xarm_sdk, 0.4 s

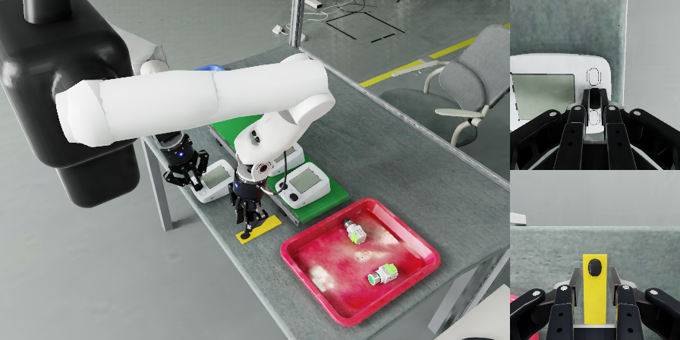R 257 -191 53, -13 0 -99, -4 100 0, 34. L 220 8 36, 24 -13 -96, -97 -1 -24, 15. Camera -60 -775 870, 37 62 -69, 86 -52 0
right.set_servo_cartesian([256.6, -191.0, 52.7, 179.7, -7.7, -177.8])
right.set_gripper_position(332)
left.set_servo_cartesian([220.3, 7.7, 36.4, -165.9, -7.6, -91.1])
left.set_gripper_position(143)

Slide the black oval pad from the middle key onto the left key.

right.set_gripper_position(338)
left.set_servo_cartesian([217.8, 15.7, 47.8, -165.9, -7.6, -91.2])
left.set_gripper_position(106)
